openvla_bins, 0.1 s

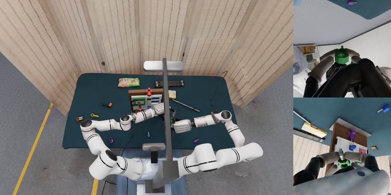R 182 165 1088, -38 -23 90, -81 54 -20, 8, tips 15 97 111, 5 111 147, -8 78 94, -25 82 77, -43 76 77. L 159 139 1079, 68 73 10, 71 -69 14, 32, tips 20 94 119, 44 121 142, 34 75 79, 51 74 70, 61 80 51. Camera 1255, 0 -51 -86

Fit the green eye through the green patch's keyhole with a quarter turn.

128 128 128 128 128 128 0 128 128 128 128 128 128 128 128 128 128 128 128 128 128 128 128 129 128 128 128 128 96 128 128 128 128 128 128 128 128 128 128 128 128 128 128 128
